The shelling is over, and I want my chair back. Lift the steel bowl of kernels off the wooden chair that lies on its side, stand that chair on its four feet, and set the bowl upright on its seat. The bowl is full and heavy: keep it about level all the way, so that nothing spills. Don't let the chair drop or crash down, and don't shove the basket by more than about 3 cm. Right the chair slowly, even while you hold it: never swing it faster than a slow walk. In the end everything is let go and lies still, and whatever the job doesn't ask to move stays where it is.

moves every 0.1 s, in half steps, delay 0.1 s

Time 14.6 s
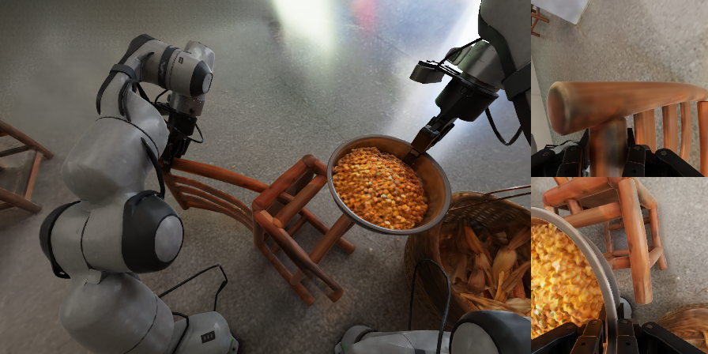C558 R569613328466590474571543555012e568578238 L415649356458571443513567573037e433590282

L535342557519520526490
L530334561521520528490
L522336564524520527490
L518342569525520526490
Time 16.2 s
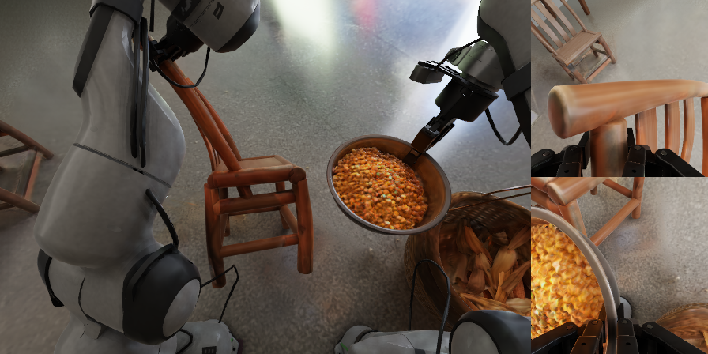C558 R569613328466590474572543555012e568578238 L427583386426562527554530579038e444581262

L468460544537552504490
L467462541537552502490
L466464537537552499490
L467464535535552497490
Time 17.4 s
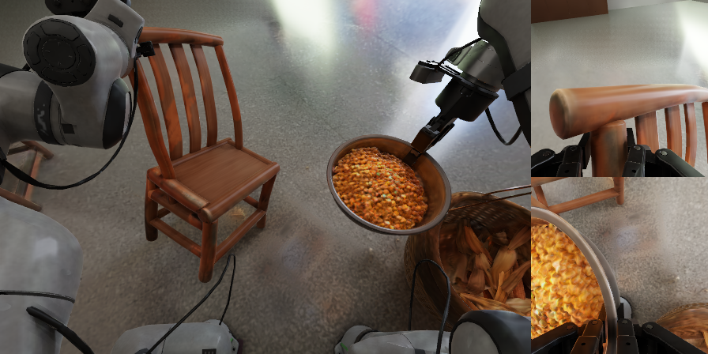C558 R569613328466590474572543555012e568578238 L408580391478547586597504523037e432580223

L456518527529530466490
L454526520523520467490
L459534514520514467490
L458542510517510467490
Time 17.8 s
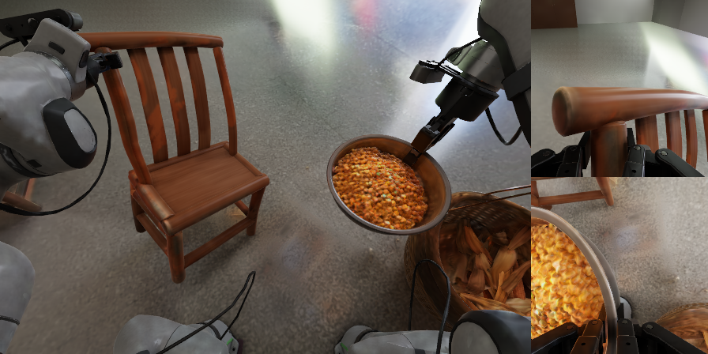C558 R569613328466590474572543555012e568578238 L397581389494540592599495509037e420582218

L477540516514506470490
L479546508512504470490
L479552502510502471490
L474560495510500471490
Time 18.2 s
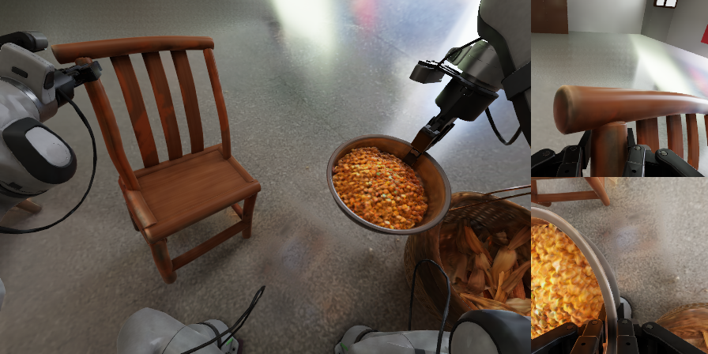C558 R569613328466590474572543555012e568578238 L385584384502532595599486503037e408587212

L487558505506500473490
L487562499506500473490
L489566498506500473490
L487570493507500471490
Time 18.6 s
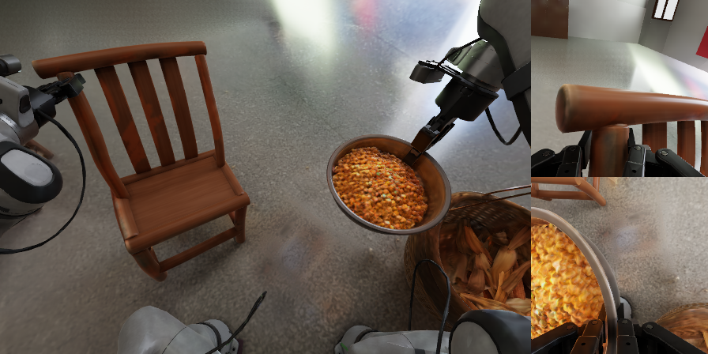C558 R569613328466590474572543555012e568578238 L373589377503528596598480503038e401593206

L511548500508502474490
L518534498509504476490
L521518498510504477490
L516502501515504478490
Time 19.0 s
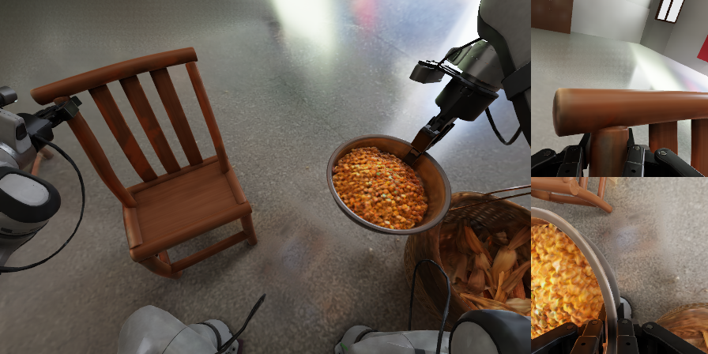C558 R569613328466590474572543555012e568578238 L368601372505528596597474503036e397598202

L510488501515502478490
L500500500500500500490
L500500500
hold
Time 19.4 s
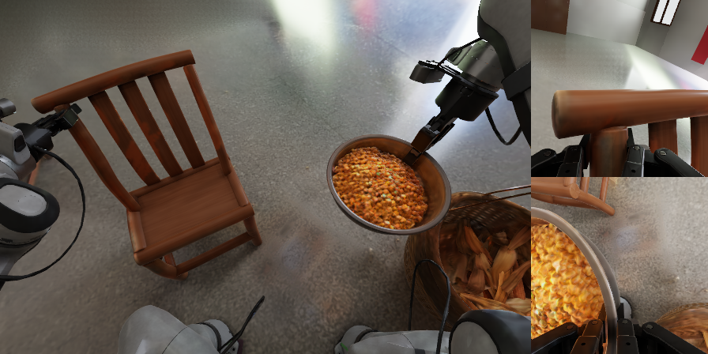C558 R569613328466590474572543555012e568578238 L367602370506526596597475500036e395601199

L503500506
L503500508
L503500508
L503500508499498499530
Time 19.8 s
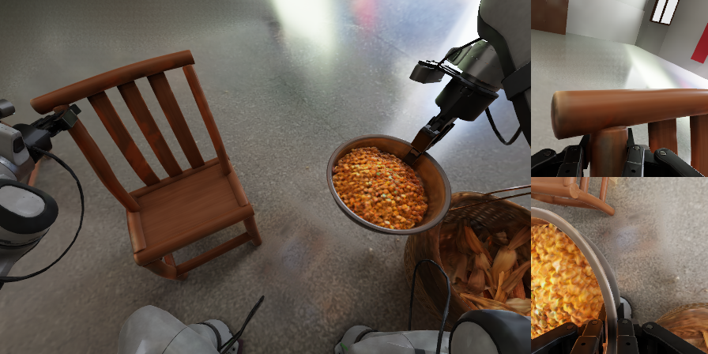C558 R569613328466590474572543555012e568578238 L367602370507526596597475500036e395602199

L503500508499498499530
L503500508499498499530
L503502508498498496523
L500506508498498496513
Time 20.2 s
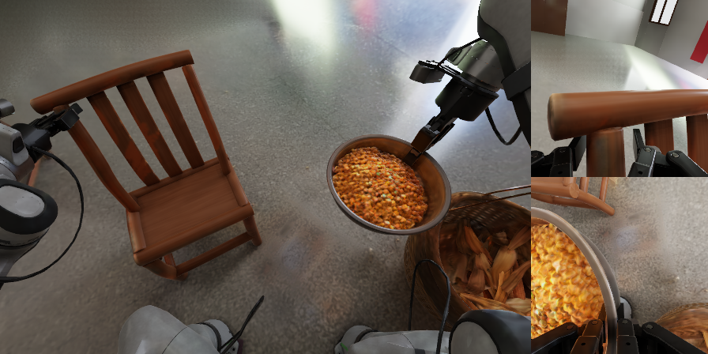C558 R569613328466590474572543555012e568578238 L367601370507526596597476500057e395602199

L500508508
L499508510
L500508508
L499506507
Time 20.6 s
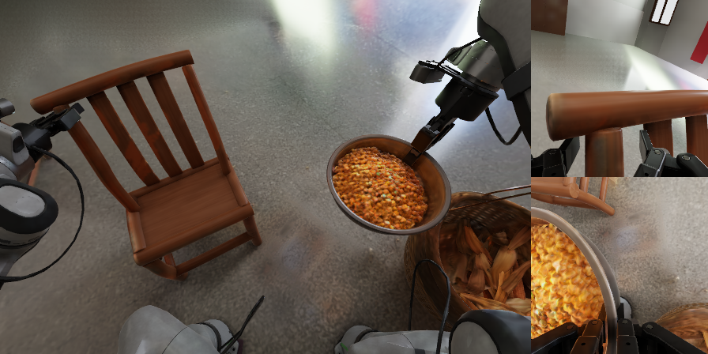C558 R569613328466590474572543555012e568578238 L368601370507526596597474500066e395601199

L497504506
L496500504
L496498504
L496496502
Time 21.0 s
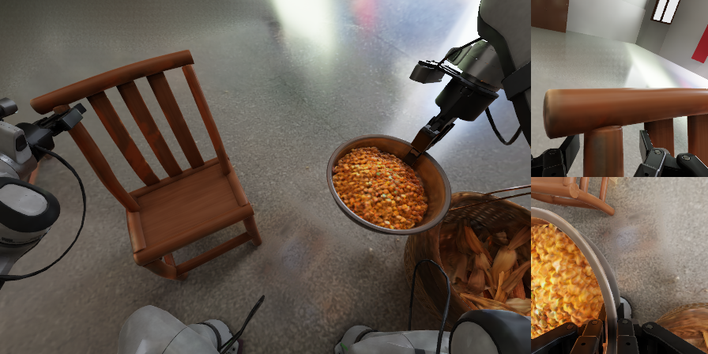C558 R569613328466590474572543555012e568578238 L368602370507527596596474501066e395601199

R480500501 L496490472
R459502503500502500490 L495486444
R455502504 L496484434
R431504507500508500490 L498480414
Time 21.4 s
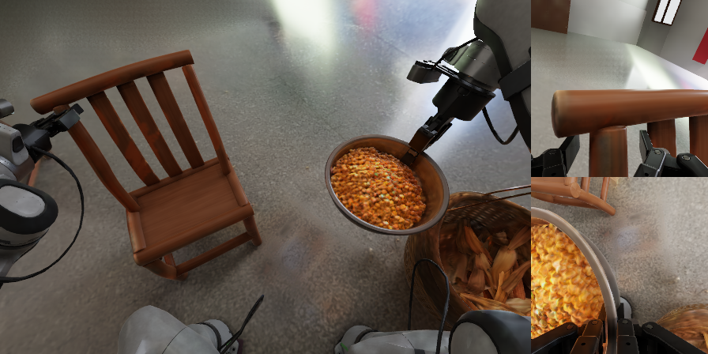C558 R566613328467590473571543556012e568578238 L365601368505526596596474502066e396602197

R413508509501510501490 L504478402
R413508509501512501490 L508478409
R403512508503514503490 L504472416
R400512505503516503490 L500466426
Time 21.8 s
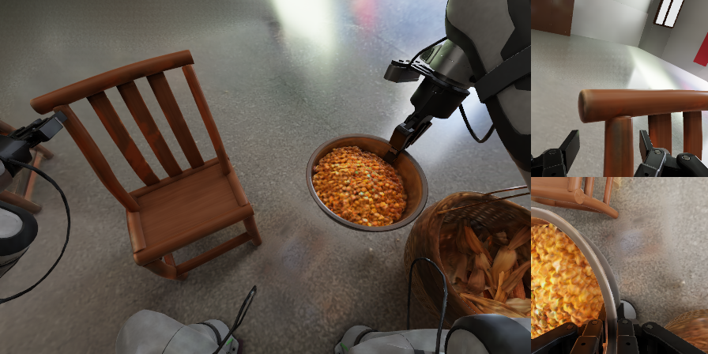C558 R556613330468591473573542554012e566578238 L363596357505526597596474502066e400606189

R394514505504518504490 L496462434
R418510500504516504490 L500470450
R416512499504516504490 L503478465
R412512500503518506490 L509488478
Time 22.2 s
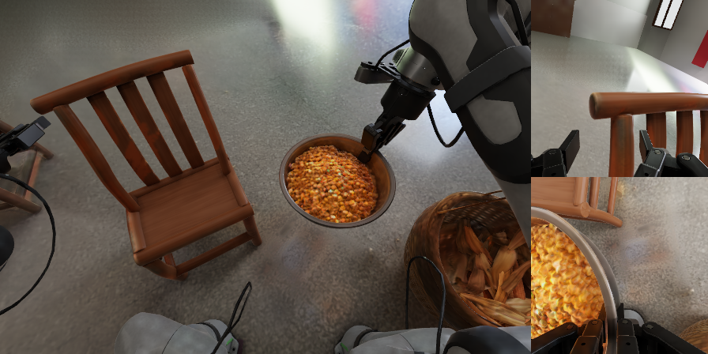C558 R544615332468591474575541551012e565578237 L361592350505525597596473502066e402609184

R401514504504520507490 L512494487
R419510501504516507490 L512496490
R417512502504518504490 L512496490
R411512502504518504490 L508496488
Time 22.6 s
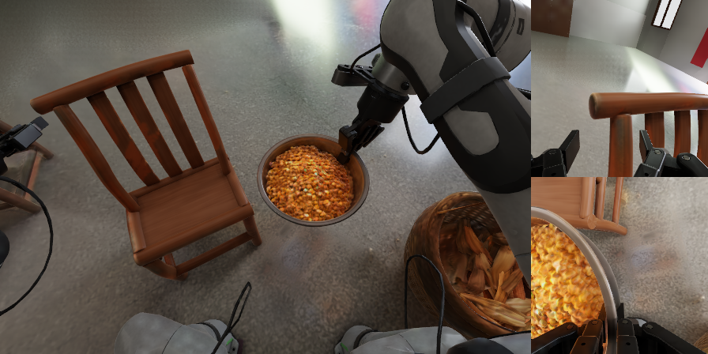C558 R534616333467591476577541548012e564578236 L361592349506525597596473501066e402610184

R400514505504520507490 L504496490
R418510503504518507490 L500498492
R417512504504518507490
R414514504504520507490
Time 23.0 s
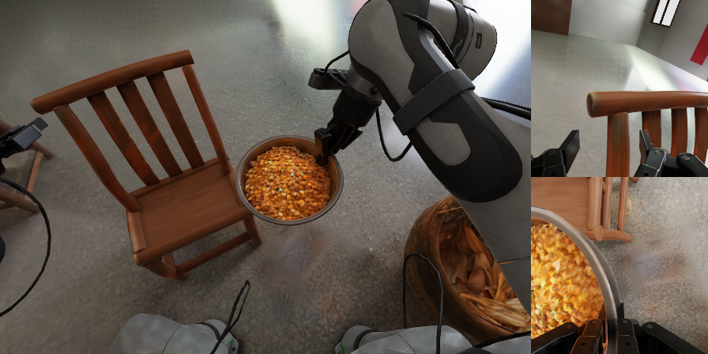C558 R521619333466592478580540544012e563577235 L362591348506526596597474501066e403610183

R403514508504522507490
R421510506504520507490
R418512506504520507490
R413514509504520507490
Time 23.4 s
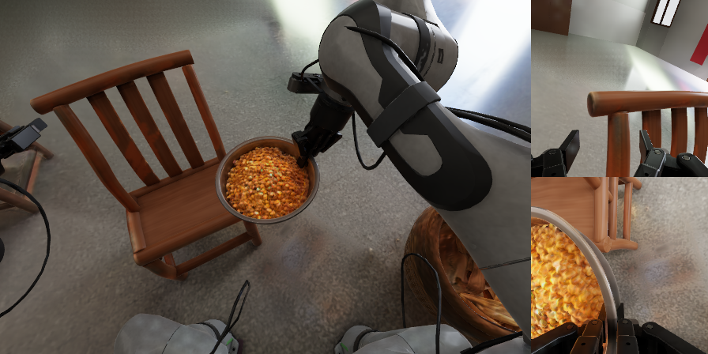C558 R510621334466592480583540540012e562577235 L362591348506526596597474501066e403610183

R403516513504522507490
R421512511503520508490
R417516513503520508490
R414518516503520508490
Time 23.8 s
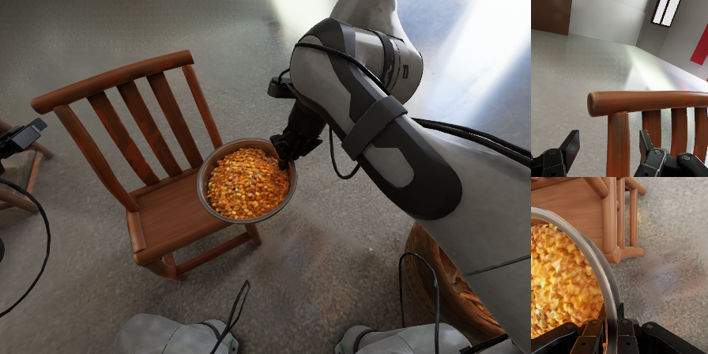C558 R499624334465592482585539536012e560577236 L362591348506526596597474501066e403610183

R403520519504522507490
R420514518504518507490
R416518517503518508490
R414520519503518508490
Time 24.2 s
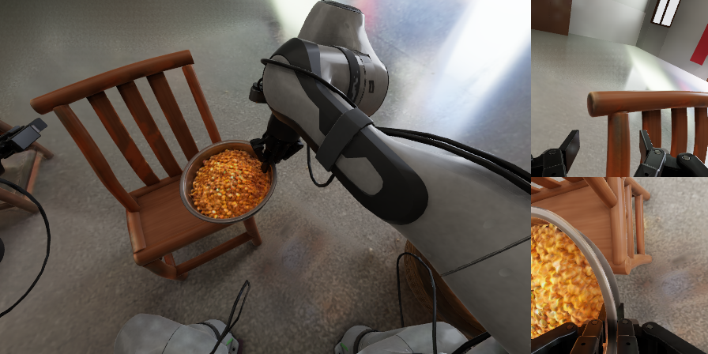C558 R488627335465592484587539532012e558578237 L362591348506526596597474501066e403610183

R406522522503520508490
R423516518503518508490
R420520518503518508490
R416522520503518508490
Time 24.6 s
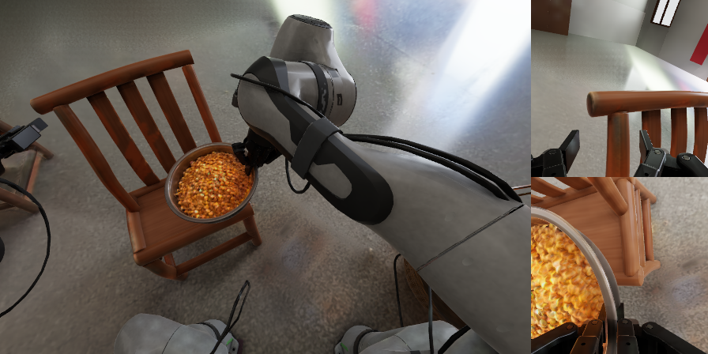C558 R477632336464592485588538528012e556578240 L362591348506526596597474501066e403610183

R406526522505518510490
R424518520505516510490
R423526518505514510490
R424530520504514507490
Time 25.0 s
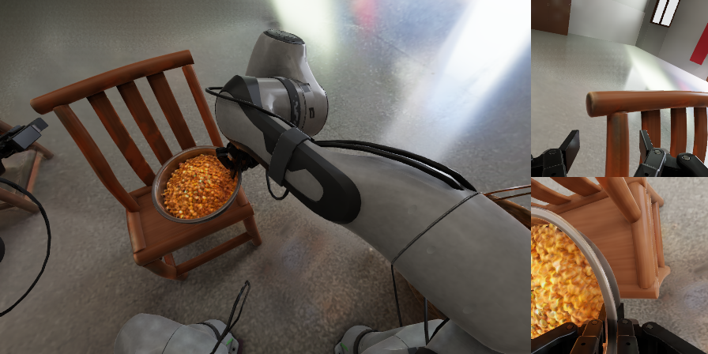C558 R467637337464592487589539524012e553579244 L362591348506526596597474501066e403610183

R417538521506514508490
R433526519504512507490
R437538518504510507490
R441546519504510507490
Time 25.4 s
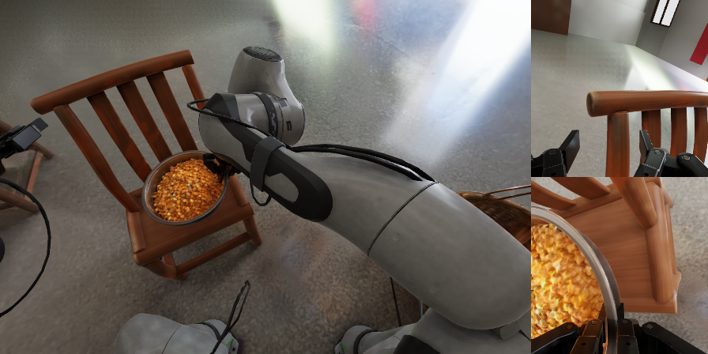C558 R457644338463592486589539522012e551580248 L362592348506526596596474501066e403610183

R443550520507510507490
R453540519507510507490
R465540514507508507490
R478534512507508507490
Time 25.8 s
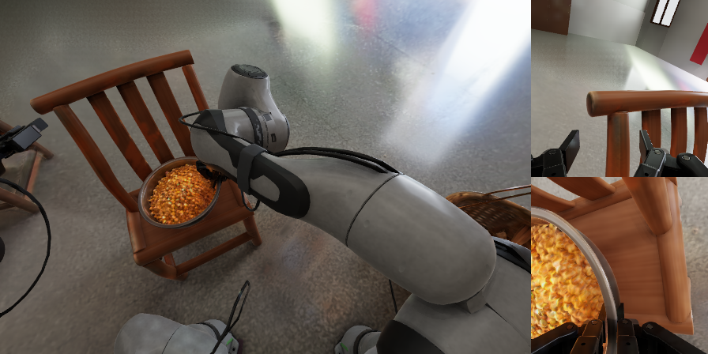C558 R451653339463592486589540522012e548581252 L362592348507526596596474501066e403610183

R485530510509508505490
R488524510509508505490
R489518509509508505490
R489512509507506507490
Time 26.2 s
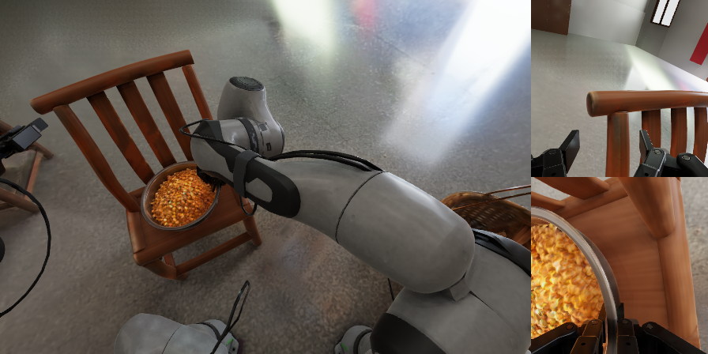C558 R450659340463592486590539521012e547581254 L362592348507526596596474501066e403610183

R490508507507506507490
R489506506509506508490
R489506506509506508490
R487508505509504508490
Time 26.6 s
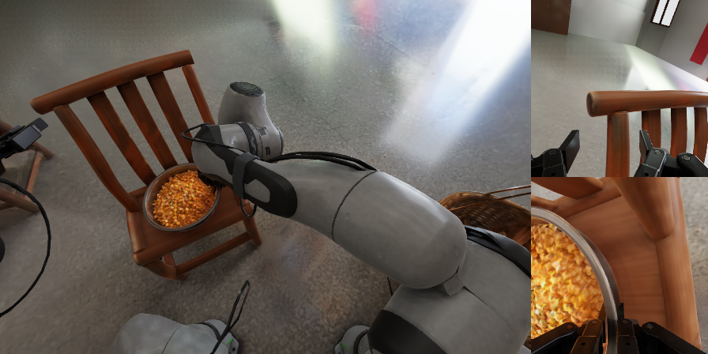C558 R449662341463592487590539520012e547582255 L362592348507526596596474501066e403610183

R490506502507504507490
R493506502507504507490
R493504502506504505490
R493504502506504505490
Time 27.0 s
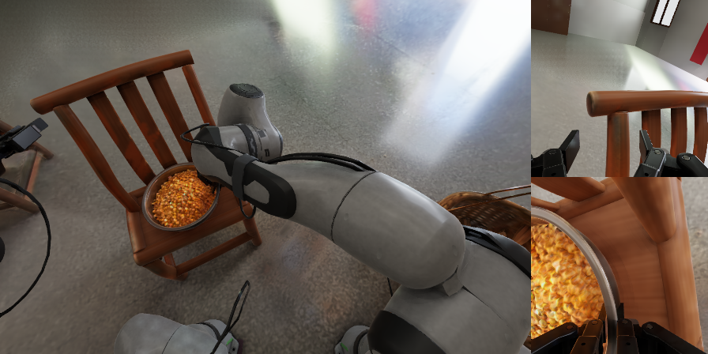C558 R449662341462592488590539520012e546582255 L362592348507526596596474501066e403610183

R494504500506504505490
R494504500506504505490
R497504500506504505490
R501500499
R507498498
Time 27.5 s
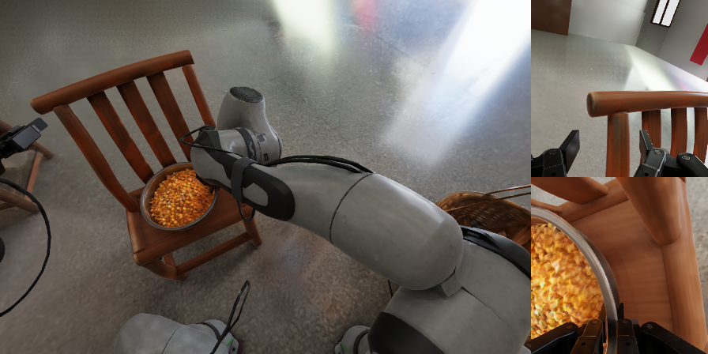C558 R447663341460591490589541520011e547581254 L362591348506526596596474501066e403610183

R507496498
R507496498
R506496500
R503496500
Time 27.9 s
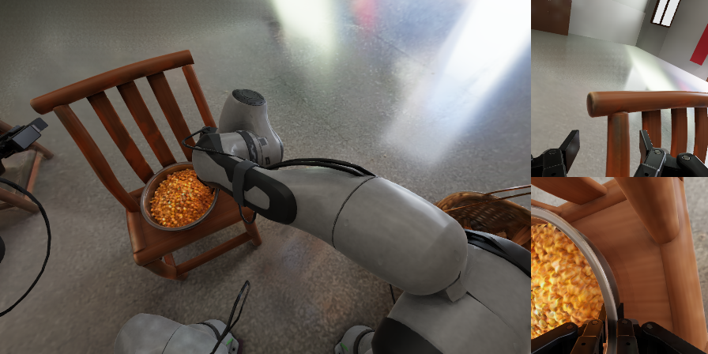C558 R448663341460591491589541519011e547581253 L362591348506526596596474501066e403610183

hold
hold
R499496501
R499496501
R499496501500500500525
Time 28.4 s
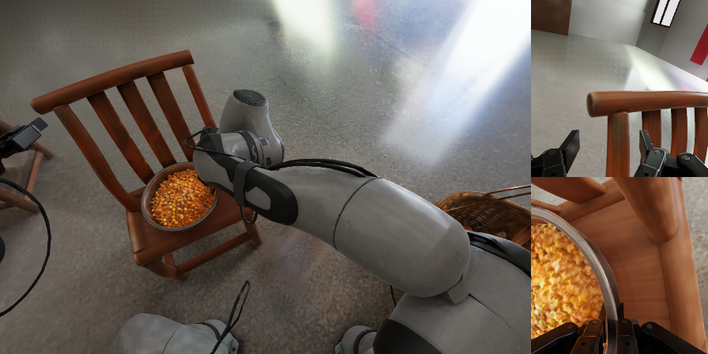C558 R448663341460591491589541520011e547581252 L362591348506526596596474501066e403610183

R499496501500500500525
R499498501500500500525
R506512500498498496517
R506528497497498494508
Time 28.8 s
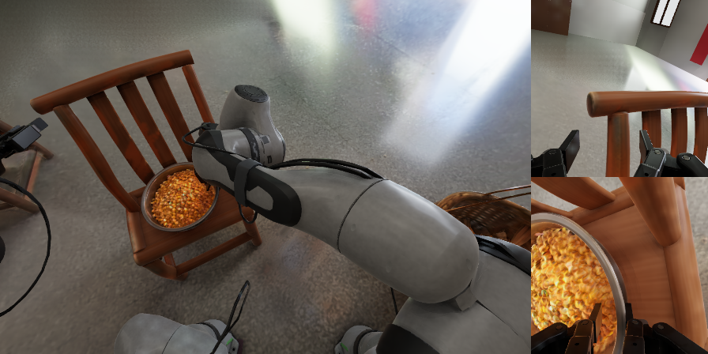C558 R447658341457590493588543520036e548581251 L362591348506526596596474501066e403610183

R506538497496498493500
R506536497496498493500
R504528498497498494500
R504518501
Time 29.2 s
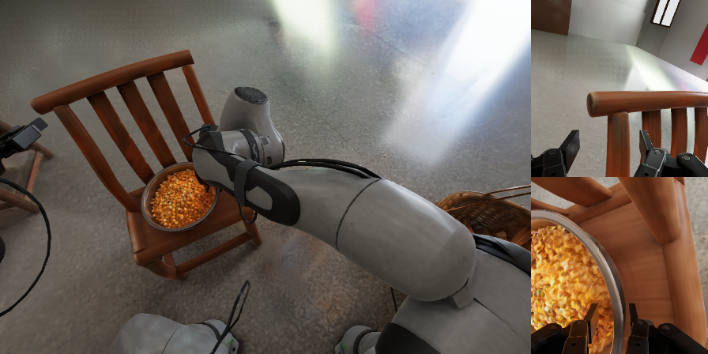C558 R448661341458590492588543519036e548581252 L362591348506526596596474501066e403610183

R504506501
hold
R500494500
R511466502
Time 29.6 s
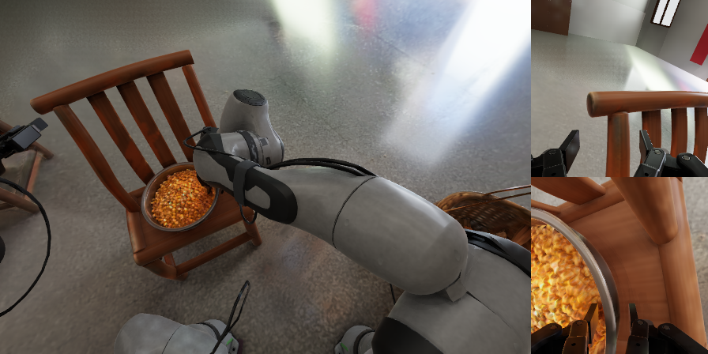C558 R448663341460591491589541520036e547581253 L362591348506526596596474501066e403610183

R521436503
R530410506
R536396509
R536390509500502500540
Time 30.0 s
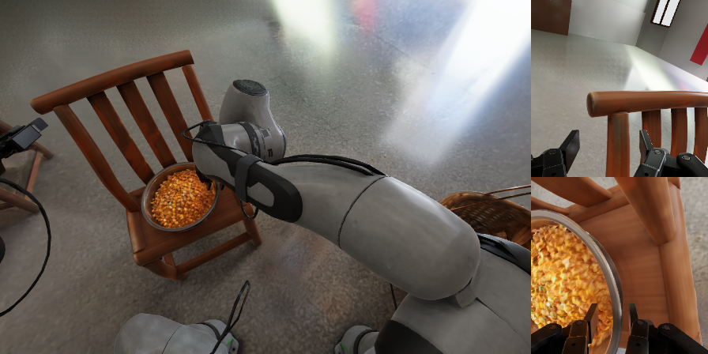C558 R451654342460591491589541521036e548580251 L362592348506526596596474501066e403610183

R533392506500504500540
R524396506497504500540
R520398505497506500540
R513428507497506500533
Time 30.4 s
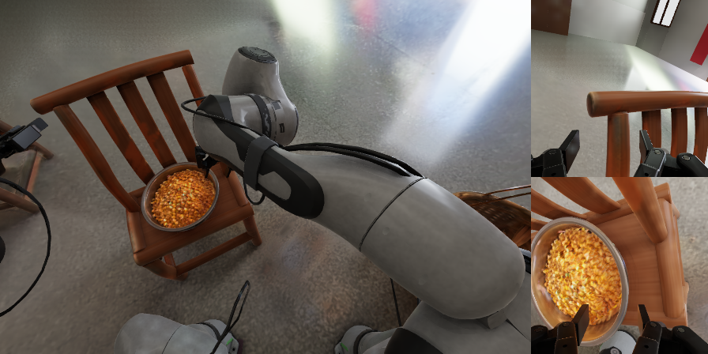C558 R455638342460591491588541522063e550580249 L362592348506526596597474501066e403610183

R507458507499506499525
R503484506499506499516
R502496504496506499507
R500498503496506499500
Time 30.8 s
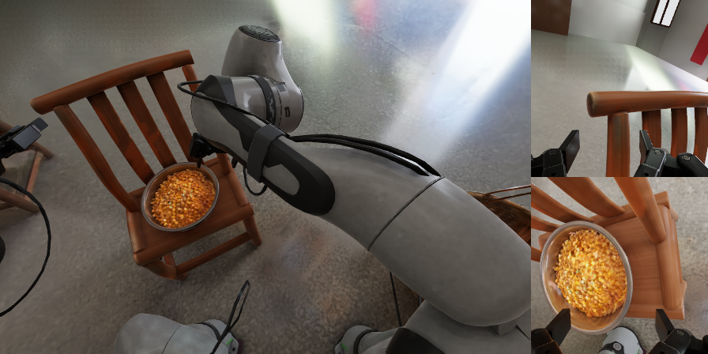C558 R456633342460591491588541523088e550580249 L362592348506526596597474501066e403610183

R500498503497506500500
R499498504
R499498504
R499498504
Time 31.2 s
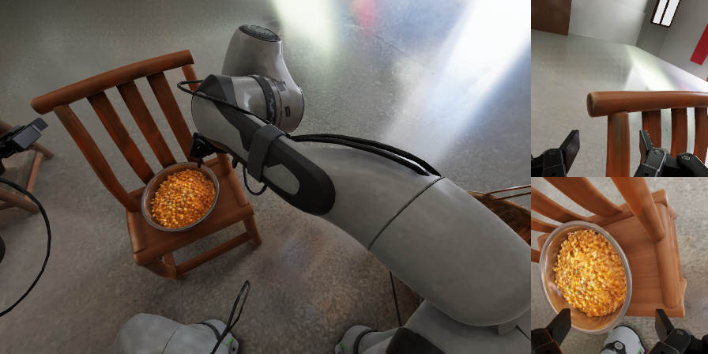C558 R456633342460591491589541520088e550580249 L362592348506526596597474501066e403610183

R497498503
hold
hold
hold
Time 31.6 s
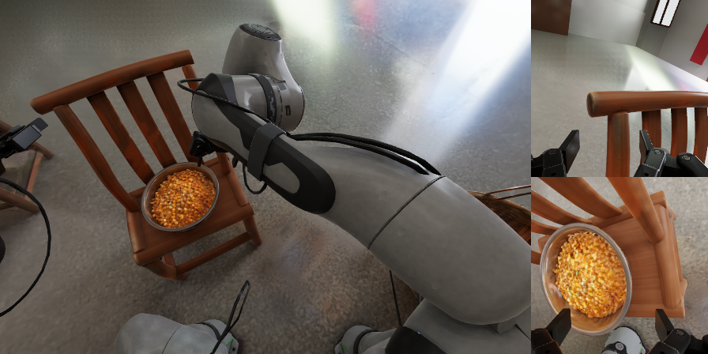C558 R456633343460591491589541520088e550580249 L362592348506526596596474501066e403610183

hold
hold
hold
hold
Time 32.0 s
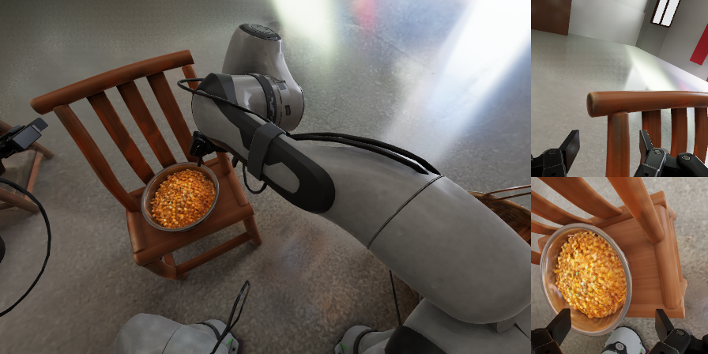C558 R456633343460591491589541520088e550580249 L362592348506526596596474501066e403610183

hold
hold
hold
hold
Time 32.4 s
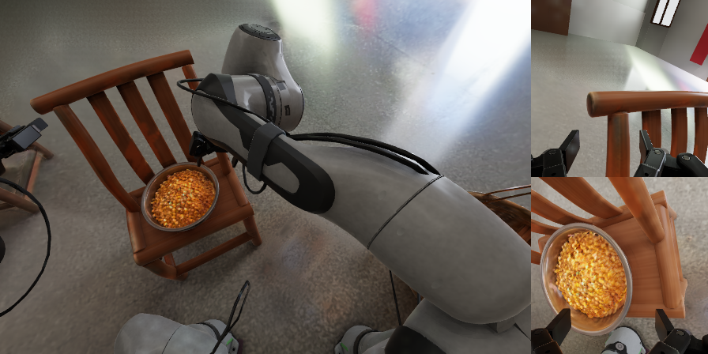C558 R456633343460591491589541520088e550580249 L362592348506526596596474501066e403610183

hold
hold
hold
hold
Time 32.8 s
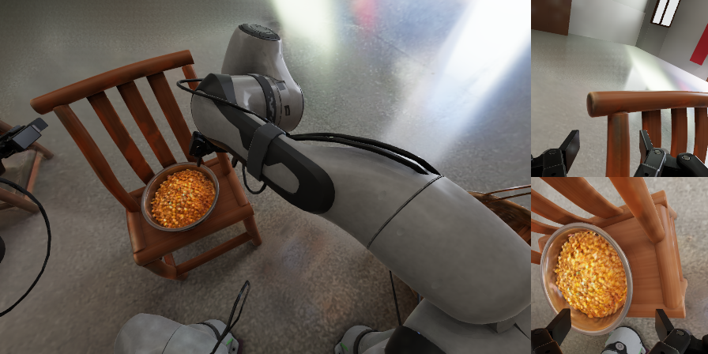C558 R456633343460591491589541520088e550580249 L362592348506526596596474501066e403610183

done
